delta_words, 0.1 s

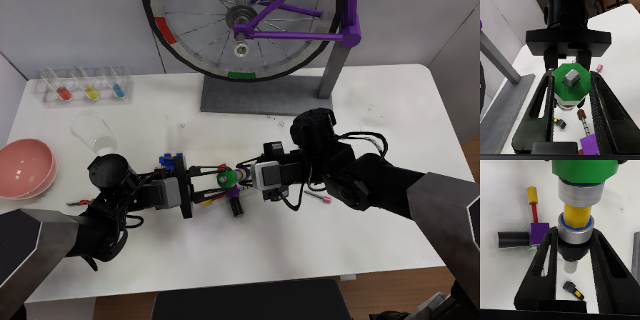R 8 557 227, -83 54 13, -15 -43 89, 26. L -28 503 194, 98 1 18, 16 44 -88, 32. Camera 696, 0 91 42, 100 0 0

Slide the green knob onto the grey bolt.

R left 2 up 2 near 1 tipaway 0 close 26 L up 1 near 1 tipaway 0 open 12
